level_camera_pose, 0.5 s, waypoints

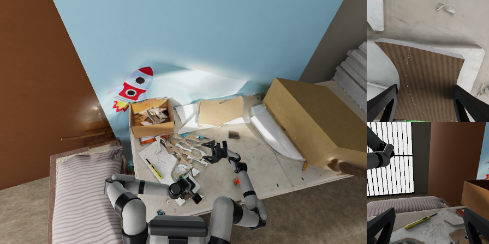R 145 1056 522, -97 -24 -1, -1 1 100, 77. L 39 1228 341, -2 100 1, -71 -1 -71, 62. Camera 1274, 2 83 56, 100 -3 0
R536764380403476499499501600077 L510807335498600501429499429062

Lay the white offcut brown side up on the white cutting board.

R536764380403475499499500600078 L510811335498600501429499430047
